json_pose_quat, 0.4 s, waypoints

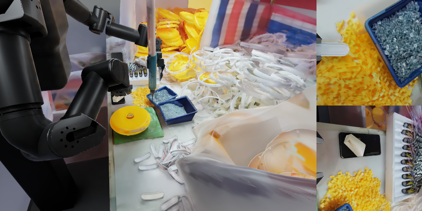R 229 46 148, 5 72 -70, 100 -8 0, 39. L 455 290 64, -6 -31 -95, -98 20 0, 19. Camera 226 -718 613, 18 79 -59, 97 -23 -1
{"right": {"position": [0.229, 0.046, 0.148], "rotation": [0.266, -0.675, -0.626, -0.286], "gripper": 0.039}, "left": {"position": [0.455, 0.290, 0.064], "rotation": [0.124, 0.624, -0.764, 0.103], "gripper": 0.019}}

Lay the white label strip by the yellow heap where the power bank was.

{"right": {"rotation": [0.266, -0.675, -0.626, -0.287], "gripper": 0.040}, "left": {"position": [0.397, 0.270, 0.090], "rotation": [0.151, 0.633, -0.749, 0.127], "gripper": 0.005}}
